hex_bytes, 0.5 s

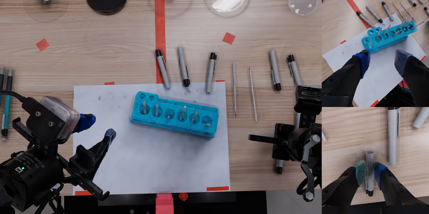R 236 686 25, 3 100 10, 99 -1 -14, 9. L -82 521 40, 58 63 52, 78 -24 -57, 31. Camera 698, 0 99 13, 100 0 0

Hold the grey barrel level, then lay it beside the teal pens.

84D77C5DA9208568B0FFF8E98118825A26A86F6AF7
